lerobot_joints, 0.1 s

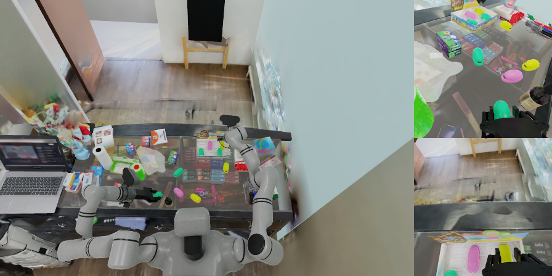R joints 81 88 -106 -39 -124 -73 208, 601 -134 70, 50 11 -86, 3 -99 -10, 31. L joints -4 -79 74 109 86 91 -148, 286 208 26, 27 -60 -75, -78 -59 19, 42. Camera -145 -20 1156, 57 -2 -82, 1 -100 3
{"right_j1.pos": 80.9, "right_j2.pos": 87.7, "right_j3.pos": -106.4, "right_j4.pos": -38.5, "right_j5.pos": -123.6, "right_j6.pos": -73.0, "right_j7.pos": 208.3, "right_grip.pos": 49, "left_j1.pos": -4.2, "left_j2.pos": -78.8, "left_j3.pos": 73.7, "left_j4.pos": 108.6, "left_j5.pos": 85.5, "left_j6.pos": 90.7, "left_j7.pos": -148.4, "left_grip.pos": 68}

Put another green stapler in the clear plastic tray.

{"right_j1.pos": 75.0, "right_j2.pos": 85.4, "right_j3.pos": -107.4, "right_j4.pos": -54.3, "right_j5.pos": -125.2, "right_j6.pos": -78.1, "right_j7.pos": 217.0, "right_grip.pos": 49, "left_j1.pos": -4.6, "left_j2.pos": -78.6, "left_j3.pos": 73.6, "left_j4.pos": 108.2, "left_j5.pos": 85.2, "left_j6.pos": 91.0, "left_j7.pos": -147.9, "left_grip.pos": 19}
